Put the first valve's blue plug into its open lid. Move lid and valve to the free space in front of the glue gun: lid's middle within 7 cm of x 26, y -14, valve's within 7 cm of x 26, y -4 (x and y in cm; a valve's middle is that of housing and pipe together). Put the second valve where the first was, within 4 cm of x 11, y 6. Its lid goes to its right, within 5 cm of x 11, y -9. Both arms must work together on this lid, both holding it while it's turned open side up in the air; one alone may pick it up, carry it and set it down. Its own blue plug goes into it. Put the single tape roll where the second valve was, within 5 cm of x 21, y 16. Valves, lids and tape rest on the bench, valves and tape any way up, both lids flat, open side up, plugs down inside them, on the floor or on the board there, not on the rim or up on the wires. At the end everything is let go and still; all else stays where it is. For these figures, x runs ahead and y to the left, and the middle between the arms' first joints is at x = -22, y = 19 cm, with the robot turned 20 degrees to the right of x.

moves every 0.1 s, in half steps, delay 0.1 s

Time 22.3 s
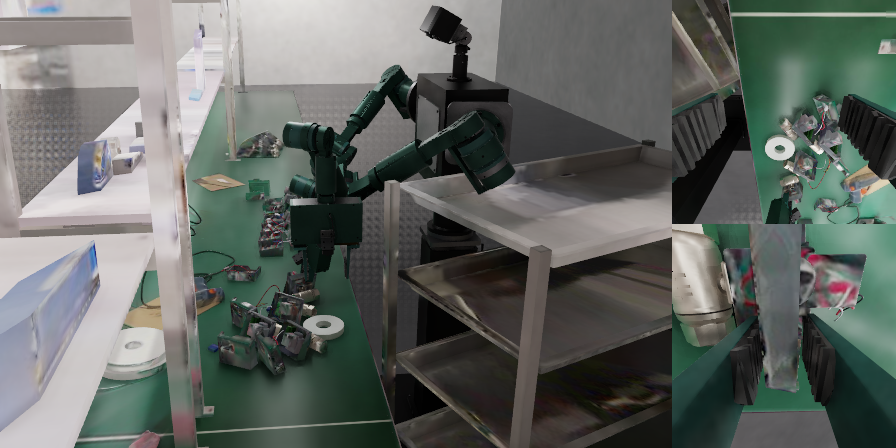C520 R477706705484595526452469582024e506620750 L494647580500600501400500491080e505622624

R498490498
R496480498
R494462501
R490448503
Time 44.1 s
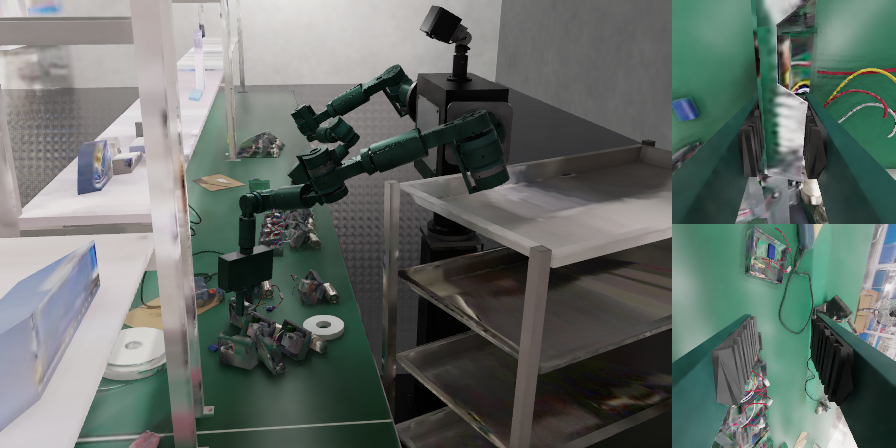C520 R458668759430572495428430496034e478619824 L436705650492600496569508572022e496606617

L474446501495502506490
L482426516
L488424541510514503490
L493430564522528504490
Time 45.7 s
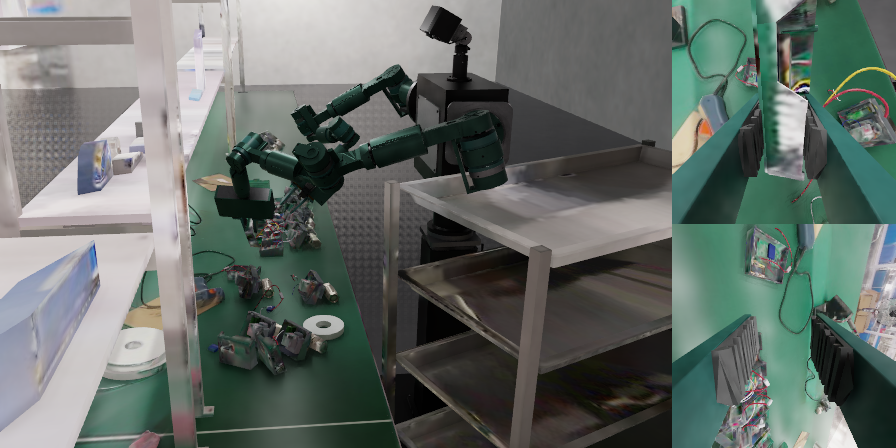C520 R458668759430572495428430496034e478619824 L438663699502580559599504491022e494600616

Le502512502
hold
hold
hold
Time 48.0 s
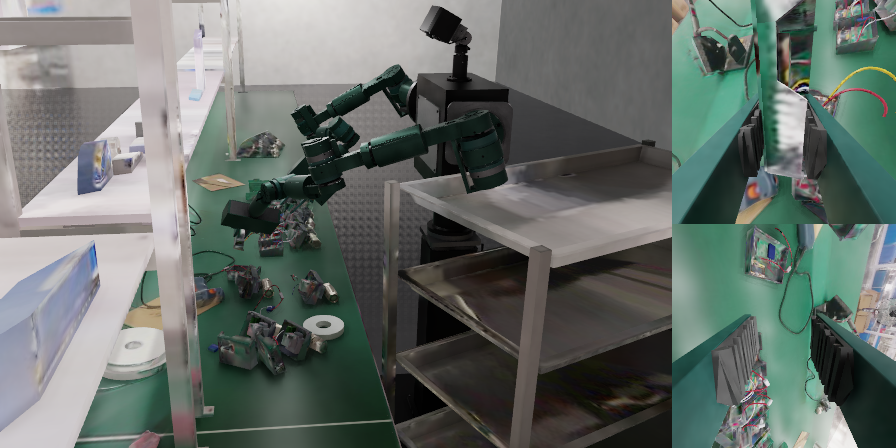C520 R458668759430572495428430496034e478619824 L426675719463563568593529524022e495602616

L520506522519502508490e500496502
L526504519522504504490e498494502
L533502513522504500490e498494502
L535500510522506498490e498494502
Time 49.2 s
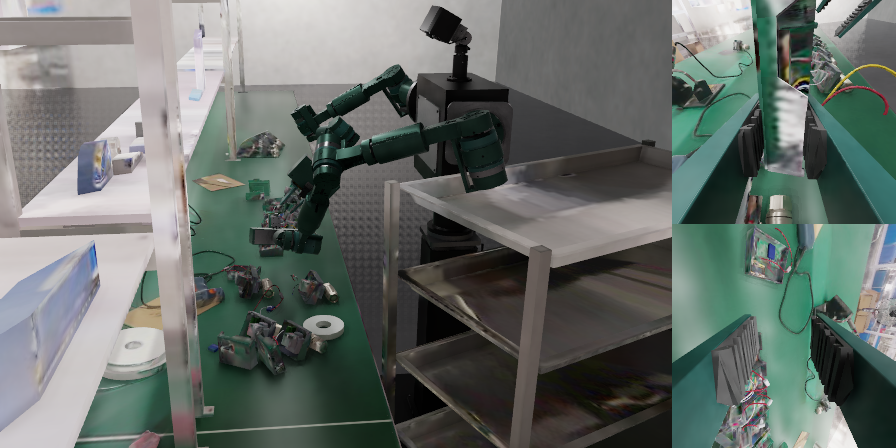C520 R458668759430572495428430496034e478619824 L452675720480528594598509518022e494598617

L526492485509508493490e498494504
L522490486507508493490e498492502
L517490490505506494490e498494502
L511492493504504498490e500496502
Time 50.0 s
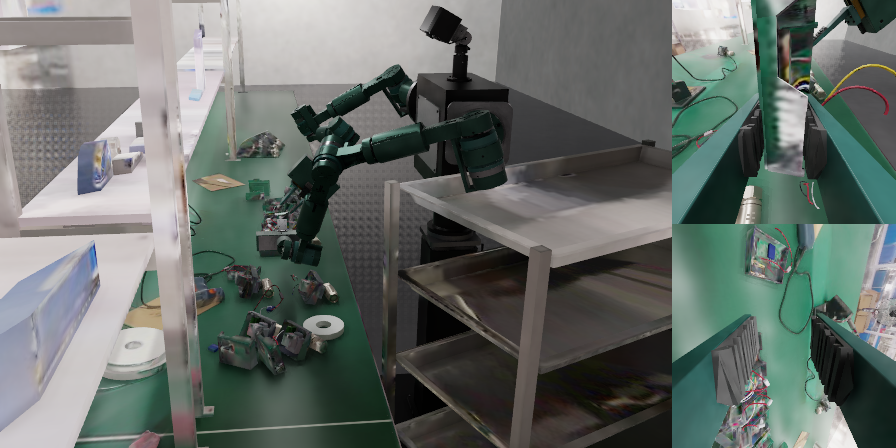C520 R458668759430572495428430496034e478619824 L458674716488523597599501512022e494597618

L498496504
L498496502
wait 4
R507498487497500508500
R513494475494502516500
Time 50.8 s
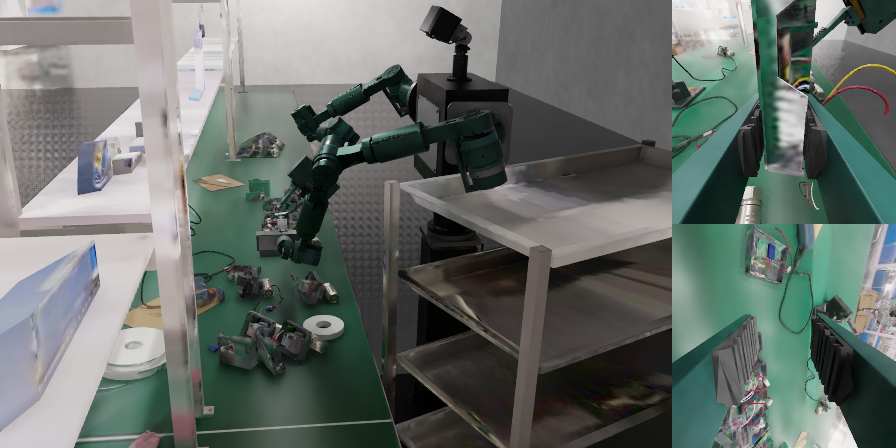C520 R458668759429570495430429497034e479620822 L458674716488523597599501512022e494596618

R529490449489502533500
R542484426483504548500e529554378
R554482409478504554500e547558356
R557476399476504560500
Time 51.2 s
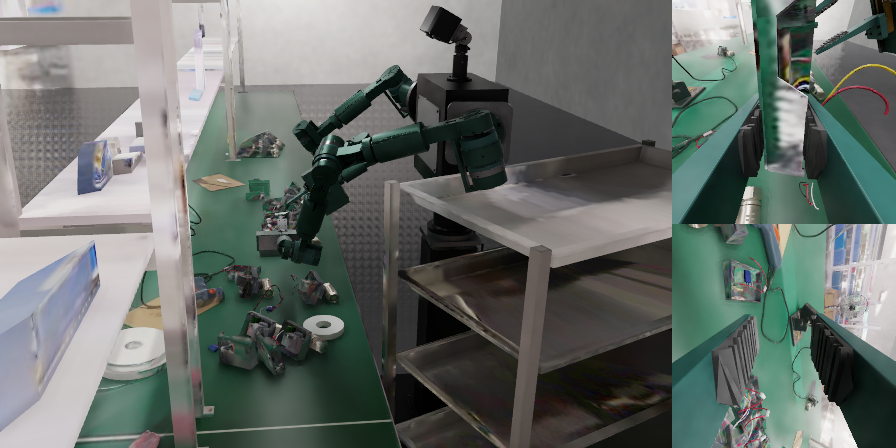C520 R464665748412547492453412507034e484629804 L458674716488523597599501512022e494596618

R554478407476506558500
R551482413479504552500
R536486441486502535500
R524492464492502521500
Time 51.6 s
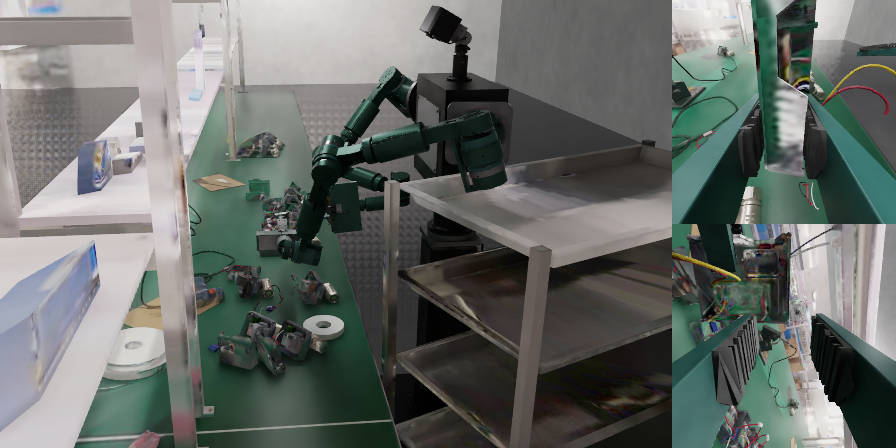C520 R474661729401507492491403523034e499640781 L458674716488523597599501512022e494596618

R512496483495500510500e525518495
R504500496e509512507
hold
hold
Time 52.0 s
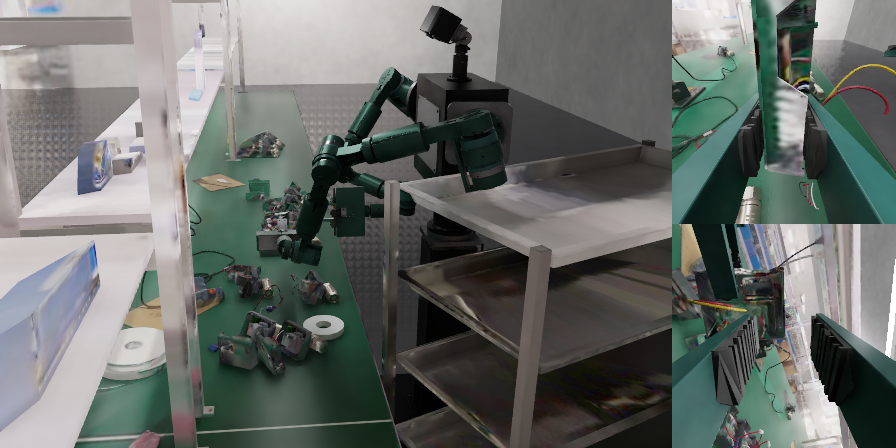C520 R476660726400500491498404526034e504642777 L458674716488523597599501512022e494596618

hold
R488500499
R476500500502502500500
R456500499504502500494
R440500498504502500494
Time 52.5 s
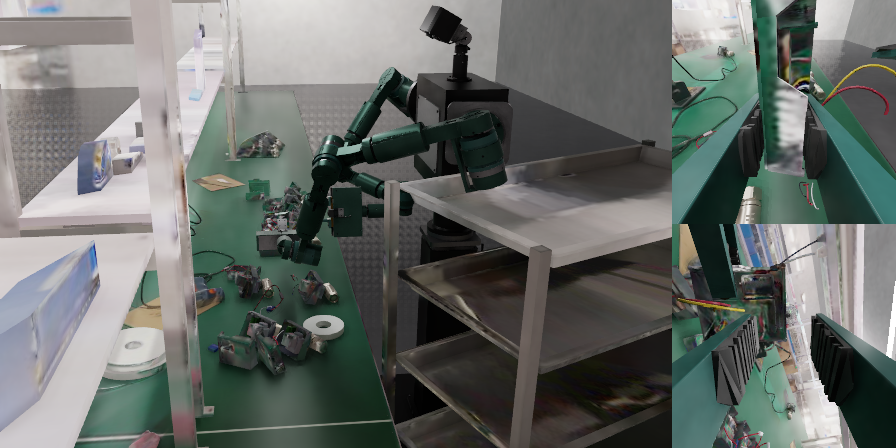C520 R473660726400500492497403525033e502642779 L458674716488523597599501512022e494596618

R442500498
R450500499e483496524
R462498498e490500521
R472500499
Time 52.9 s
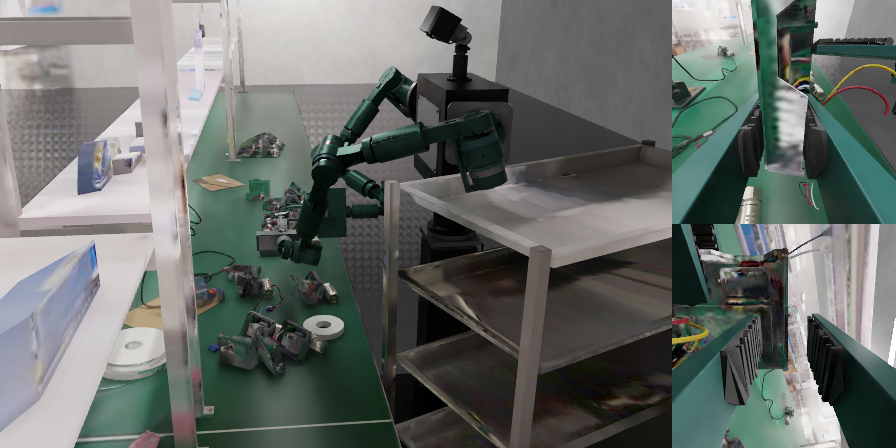C520 R461660725400500493498403524029e498639782 L458674716488523597599501512022e494596618

R484500500500500500471
R496500502500500500471
R500500500500500500481
R500500500500500500492
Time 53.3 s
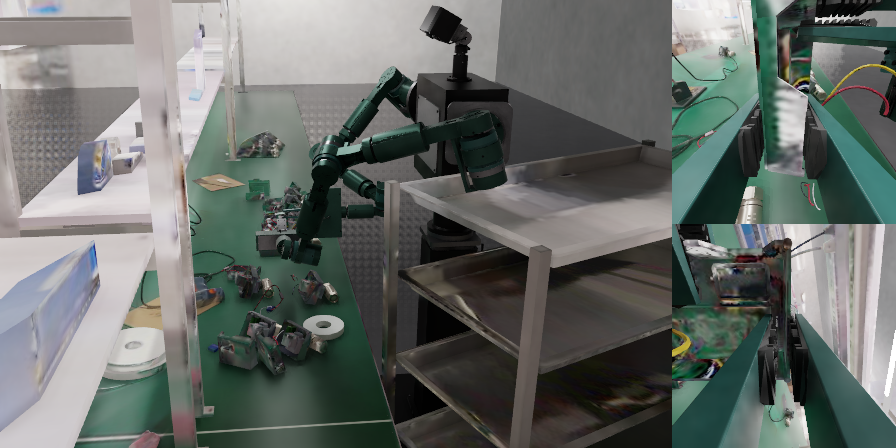C520 R459660725400500493498403524003e497639784 L457674716487523596599502512022e494596618

hold
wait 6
R498498500500500496506 L500500502501500494506
R496498502501498492500 L502500502501498490500
R492496503504496482500 L504500504504496482500
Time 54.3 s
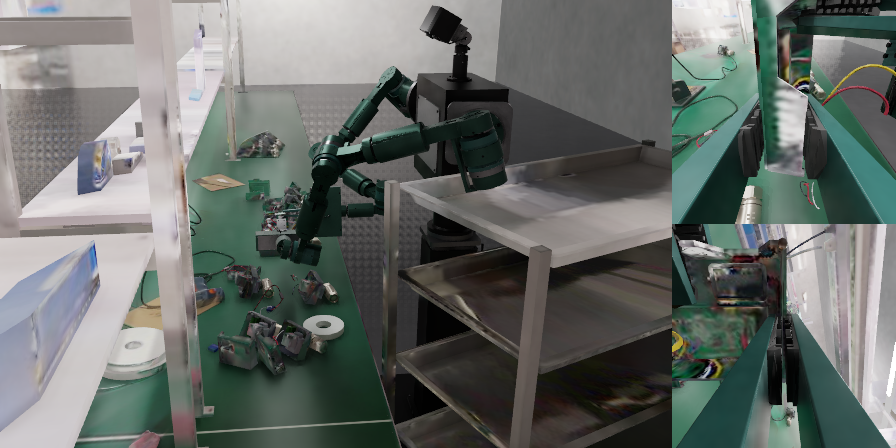C520 R459660725400502492496403524003e495638785 L458674716488523596599499513022e494597618

R489496505507496475500 L501498508507496475500
R485496507508494465500 L503496510508494465500
R483496506509492457500 L505496511509494457500e501512490
R479496508509492451500 L505494513509494453500e501518490
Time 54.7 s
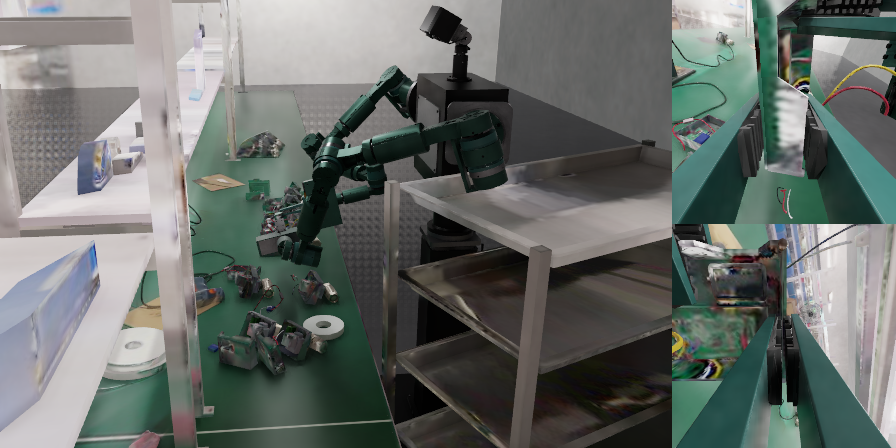C520 R456660726405529489469407517003e488631791 L459673718489521597594471517022e494599619

R479498508510492447500 L505494513510492447500
R479500508512494443500 L505494515512492443500
R481502508512494439500 L507494515512494441500
R483504508510496439500 L507492513512496441500
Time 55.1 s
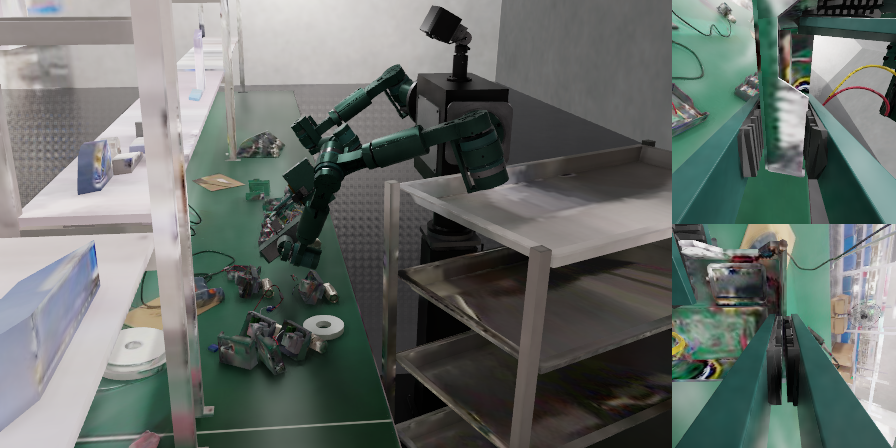C520 R452660727423563488436424508003e480622797 L460672721492517598575437518022e495602619

R485508507508496439500 L507494513512496441500
R489510505508498441500 L509496513510498443500
R493510505508500443500 L507494513510498445500
R497510506505500448500 L505496511507498450500e506522499
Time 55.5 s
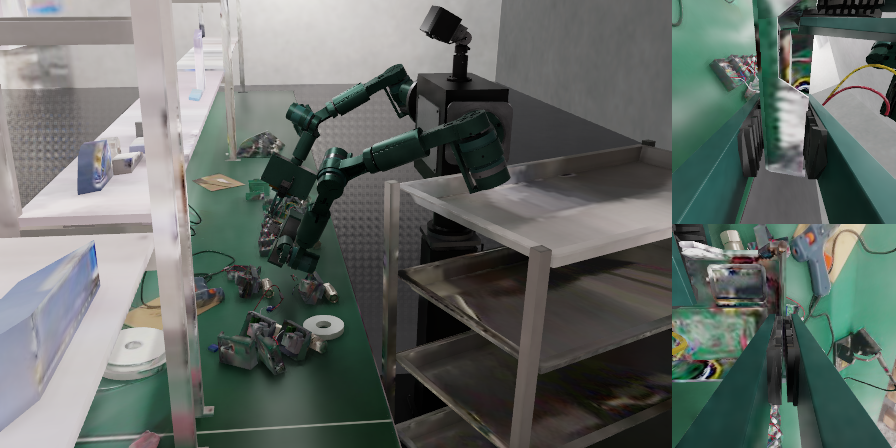C520 R449663729460591493408460501003e476614800 L462671723495512599538409513022e496606621

R500510504505500454500 L505496509507500456500e506524497
R500506502506500462500 L504496504506500464500
R500504502503500470500 L504498504505502472500
R502502500502500480500e502496478 L502500504504502482500
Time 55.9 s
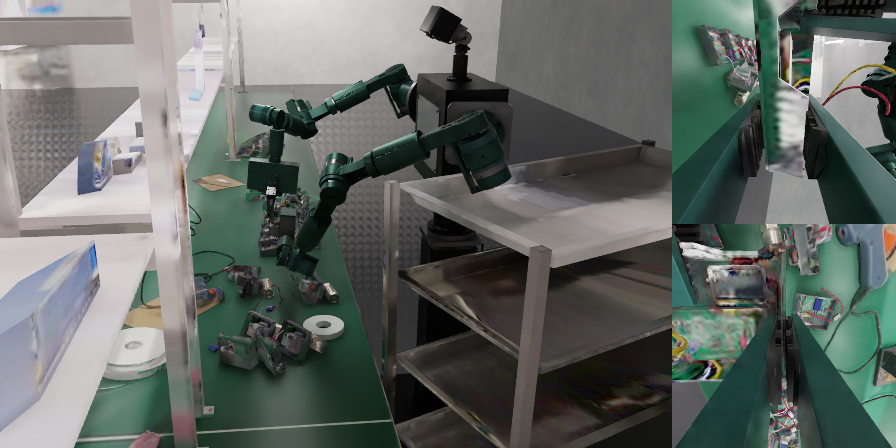C520 R448666731494600498400494500003e475610795 L463669725499508600505400508022e498609621

R502500498501500488500e504500482 L502500502501500490500
hold
R500496498
R500496498
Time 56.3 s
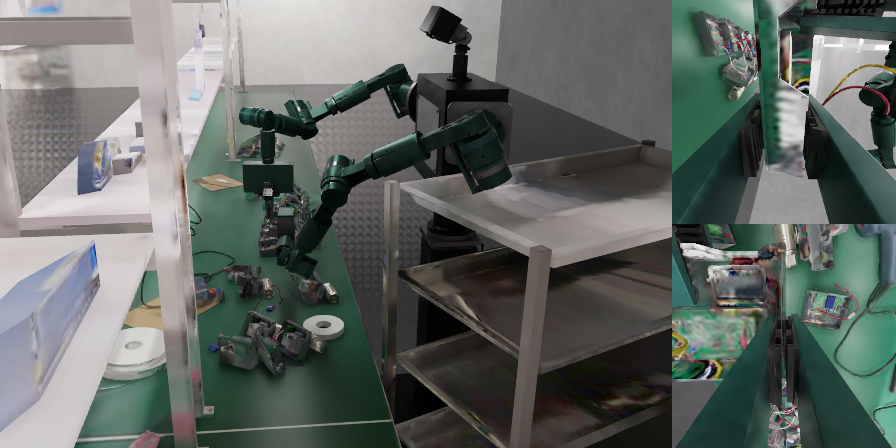C520 R448667731500600499400500500003e475610793 L463669726499507600500400507022e498611622

R500496498
hold
R500498498500500500490 L498500500500500500523
L498500500500500500523
L500500500500500500515
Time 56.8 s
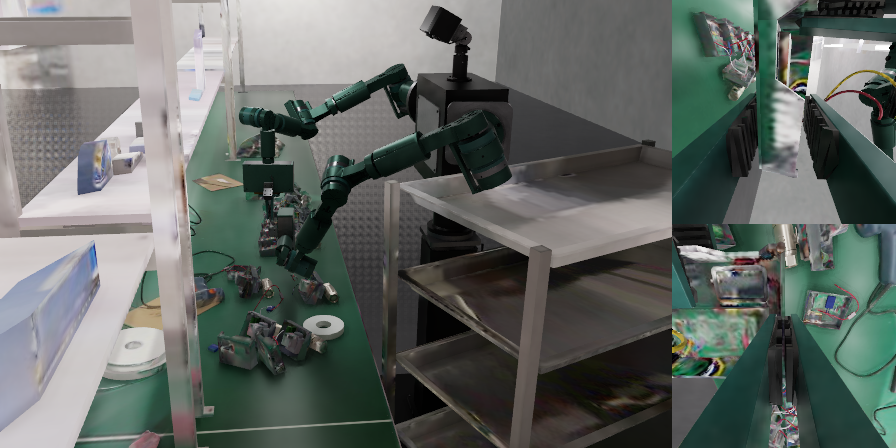C520 R448667731500600499400500500003e475609793 L463669726499507600500400507035e498611622

hold
hold
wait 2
L499500488
L497500476
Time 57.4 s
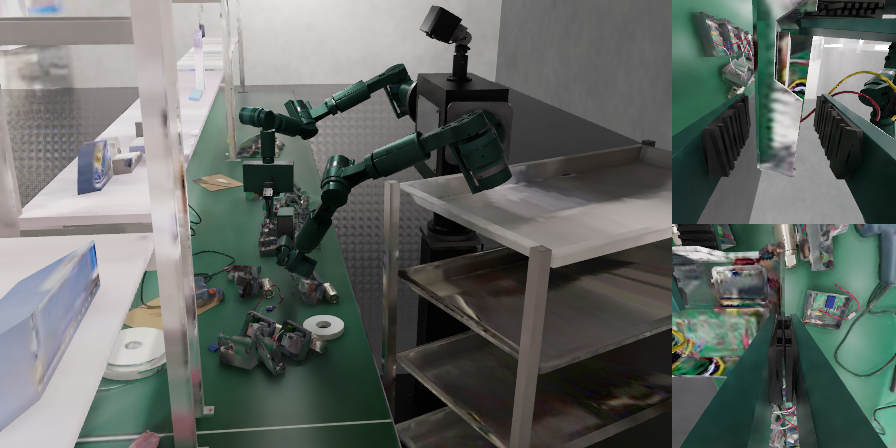C520 R448667731500600499400500500002e475609793 L463669726499507600499400507045e498610621

L487496448
L483492428
R504512502500490500498 L470458437490496499500
R508522503500480500498 L463424452480492500500
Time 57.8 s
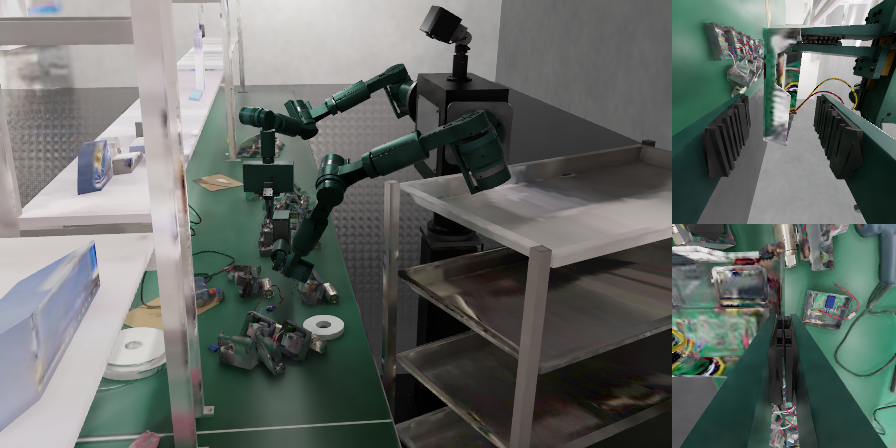C520 R448667731500600499400500499002e475610793 L461667714498508600498400508045e495606613

R517548508500458498498 L460412464480492502492
R525568511502438498499 L461416470482492502492
R531584515502426498499 L461430472485492505495e511508372
R533594515502416498499 L464446476491492507500e510504427
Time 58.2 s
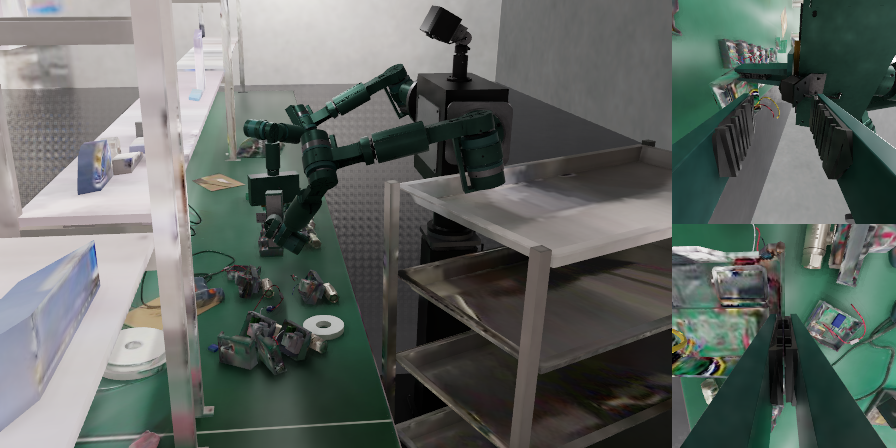C520 R453678733500600500408500461002e476615796 L455652708495522597496402522037e491592593

R533590509502414498499 L483482486496496504500
R532582503502414498499
R534570485502416498499e520530484
R535560471502416498499e519526468
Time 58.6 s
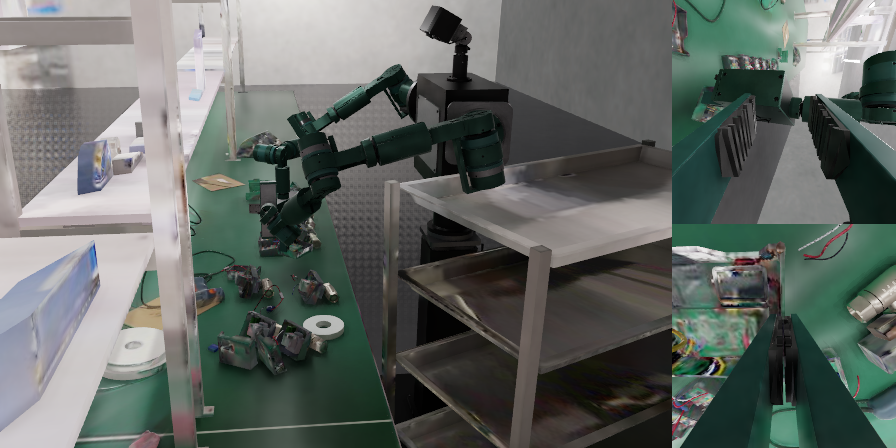C520 R459697734500600502453502412002e479621798 L451647705491524597498403524036e492592584

R534546461502420498499
R528534459502424498499 Le502510496
R517536470502454498499 Le503512494
R510544483500486500499
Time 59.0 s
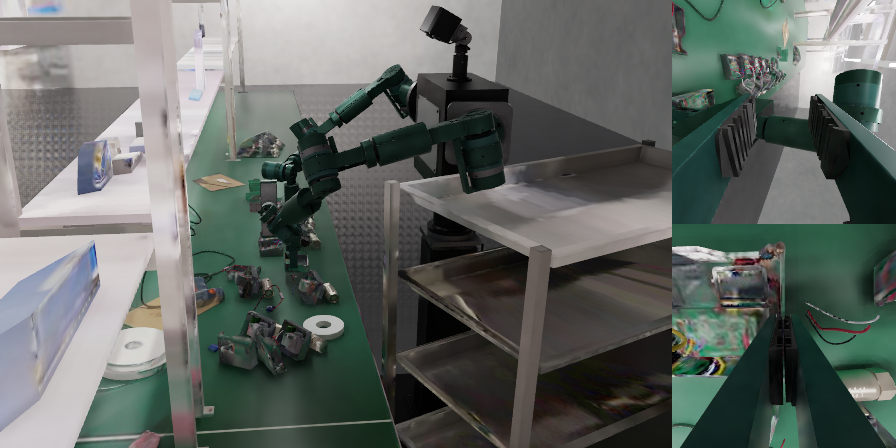C520 R466707726500600503510503401002e483625791 L452647706492524597498403524036e493593584

R505538492
R502528500
R500514500
hold
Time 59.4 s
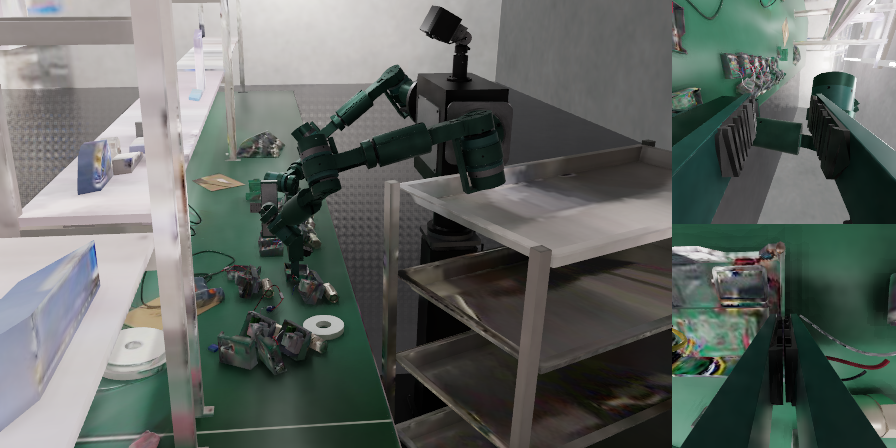C520 R467714725500600503513503401002e485627789 L452647706492524597498403524036e493593584

hold
hold
R500500500500500500525
R500500500500500500525
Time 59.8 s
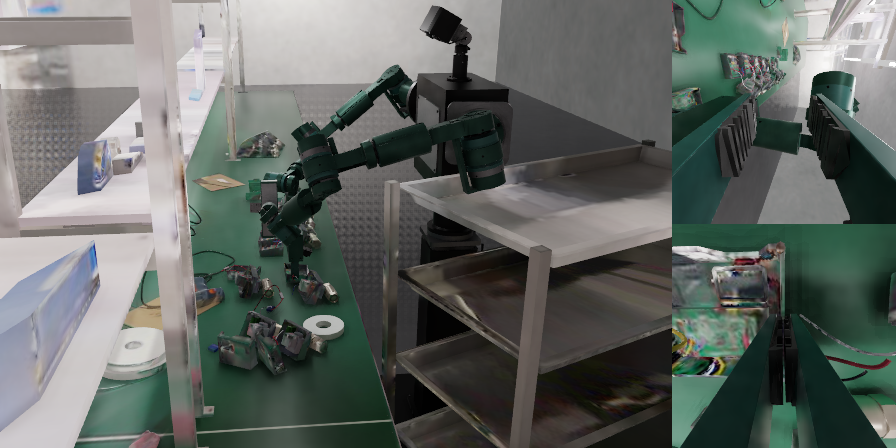C520 R467714725500600503513503401006e485627789 L452647706492524597498403524036e493594584

R500500500500500500517
R500500500500500500505
hold
hold
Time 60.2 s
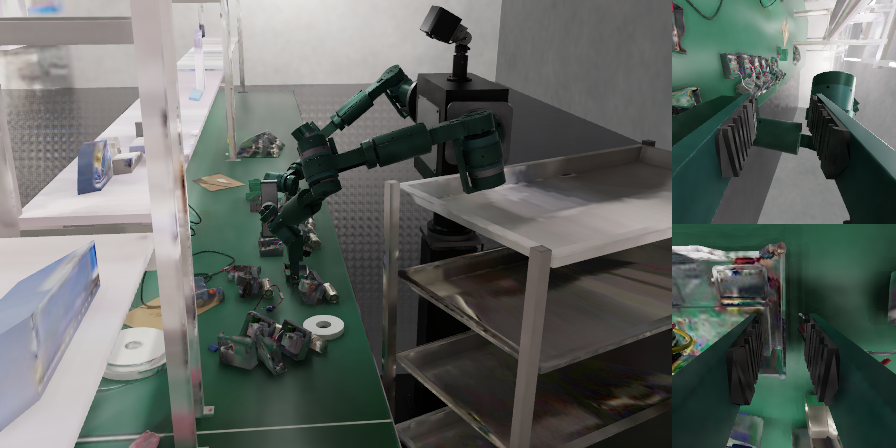C520 R467714725500600503513503401026e485626789 L452647706492524597498403524036e493594584

hold
R500486500
R500470500
R498438500
R498412502
R482410534
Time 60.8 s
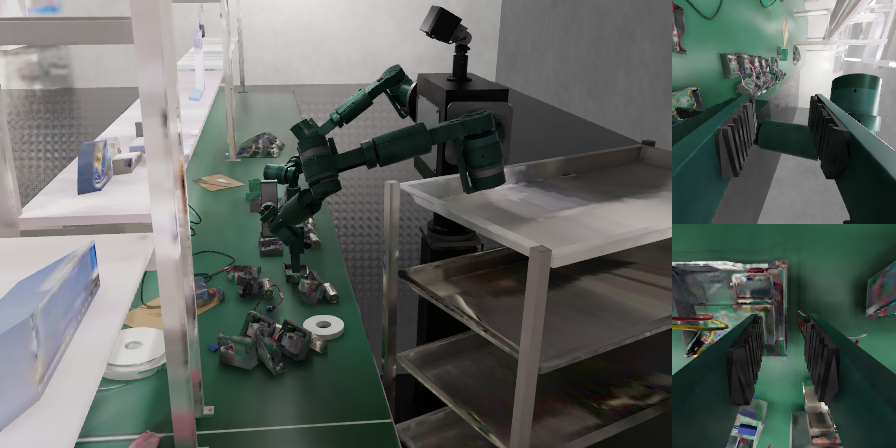C520 R467705725500600504514504401026e482623791 L452647706492524597498403524036e493594584

R467416565
R456436590
R453452602
R451456605e489484589
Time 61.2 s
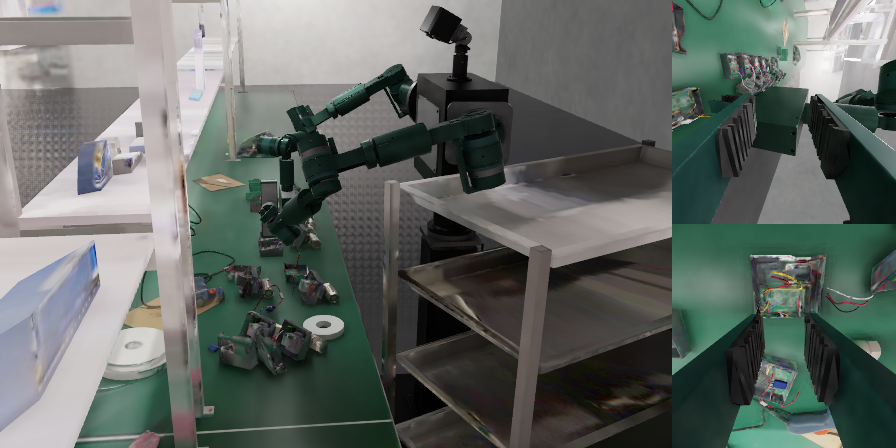C520 R459687742500600503514503401026e476615806 L452647706492524597498403524036e493594584

R451456605e495482588
R456460596
R459462588
R472474559
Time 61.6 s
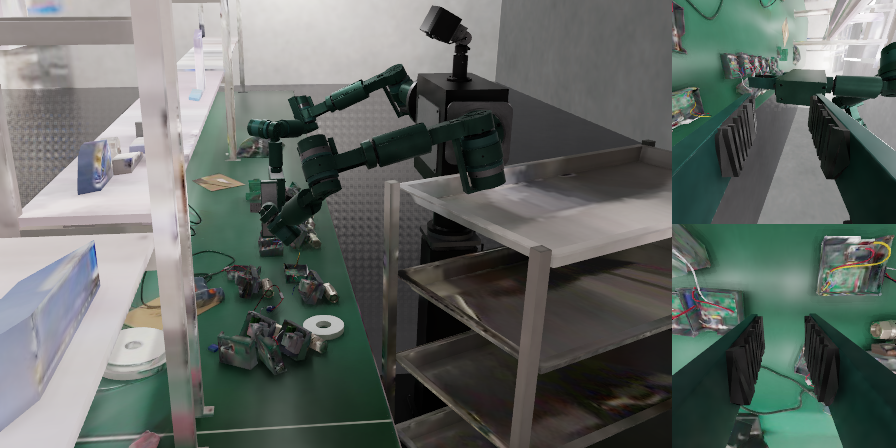C520 R450680761500600504514504401026e475611822 L452647706492524597498403524036e493594584

R484486535
R492494515
R497498506
hold
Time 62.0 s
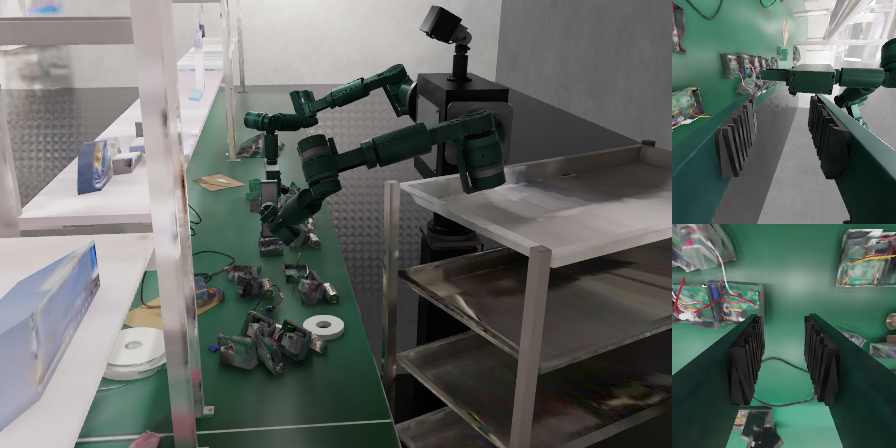C520 R447677768500600504514504401026e475609828 L452647706492524597498403524036e493594584

hold
L498500502e500500502
L494500501500500504500e500500504
L490500501499498508500e500500504
L483502504497496510500e500500504
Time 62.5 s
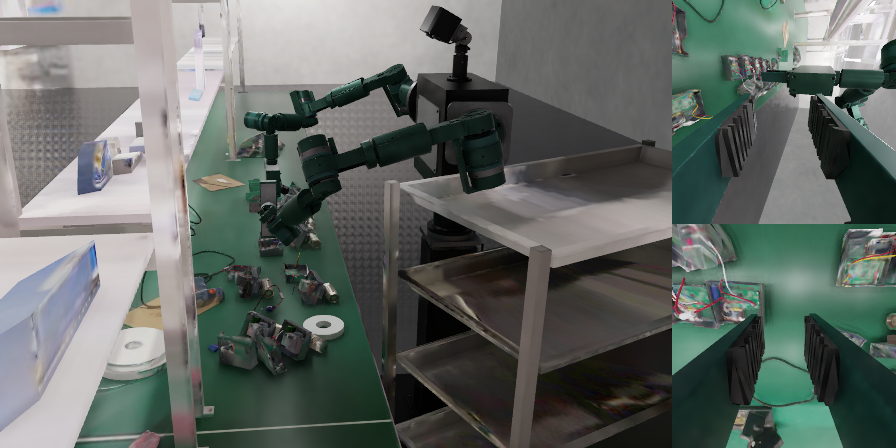C520 R447677768500600504514504401026e475608828 L450647706491524597500403525036e493594584

L477504504495496512500e499502506
L476504503494496516500e499502508
L471506505494496519500e499500510
L467506507494494521500e499500512
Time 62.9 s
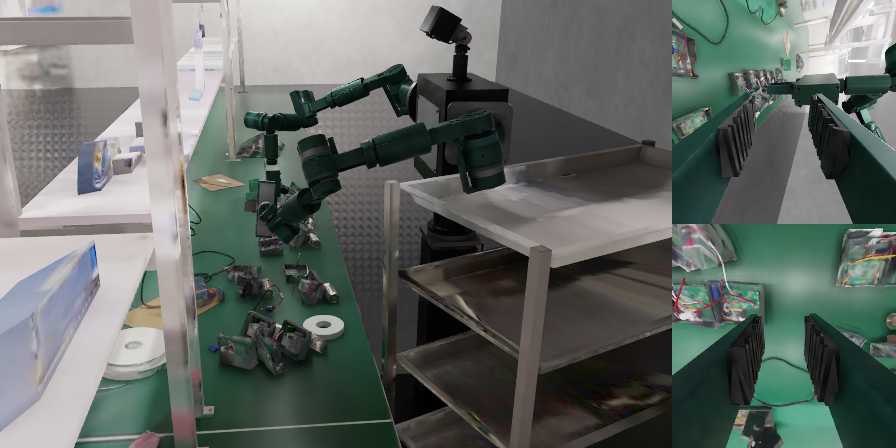C520 R447677768500600504514504401026e475608828 L446648706485527595509405528036e493594585

L465506504492494521500e499502510
L462508502490494523500e499502512
L459508504487494527500e499500514
L460510502485492525500e499502514
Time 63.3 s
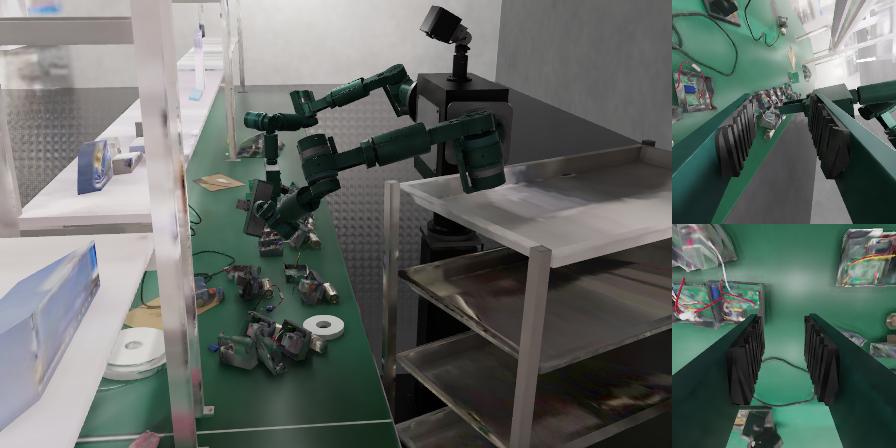C520 R447677768500600504514504401026e475608828 L437650707474531592527411537036e492594588

L460512500483494526500e499502514
L458516498481494526500e498502516
L460516498479496526500e498502518
L460518496477496526500e498502518
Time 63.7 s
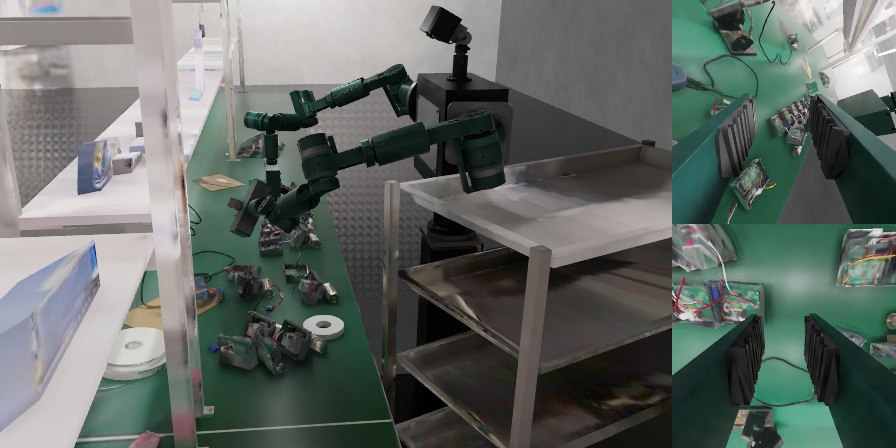C520 R447677768500600504514504401026e475608828 L428653706465536586541423549036e492594591

L462520494475498528500e500502518
L467522491473498525500e500502518
L469524489471500525500e500502518
L471526489469502523500e500500520
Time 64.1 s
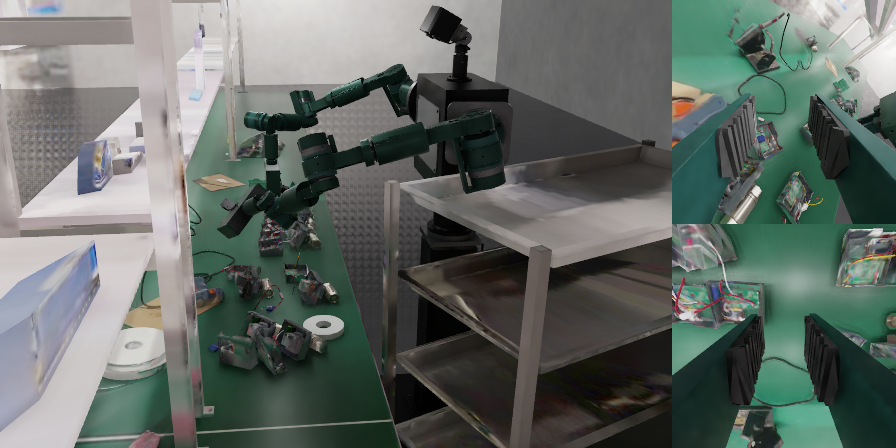C520 R447677768500600504514504401026e475608828 L420659704454546576554446565036e492595595

L475526487467504523500e500504518
L481528486468504519500e503510514
L488532485466506515500e500504518
L493532485464510516500e500502520
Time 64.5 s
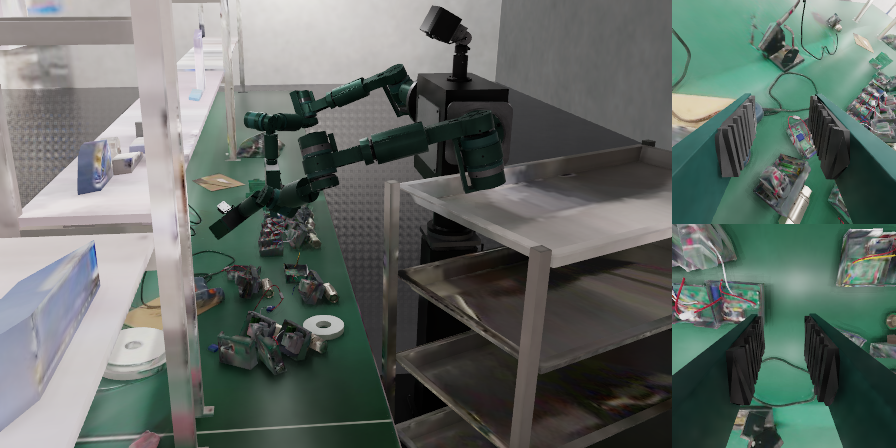C520 R447677768500600504514504401026e475608828 L415664701449555566564472572036e492595599

L498532484467510513500e500502518
L502532482465514512500e500500520
L508532483465516508500e502500520
L514532485465518506500e502502520
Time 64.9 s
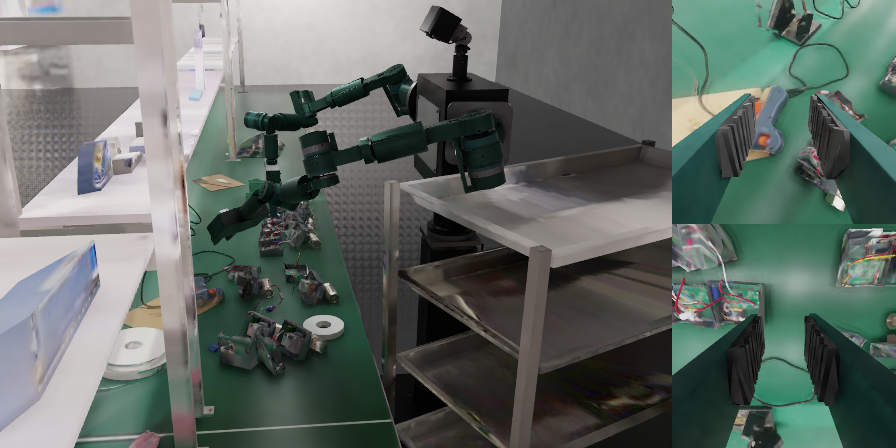C520 R447677768500600504514504401026e475608828 L416673696449568553574502568036e492596603

L520532486465520504500e502502520
L524532484468520503500e502502520
L526530485470522501500e502500518
L530528487470524501500e502500518
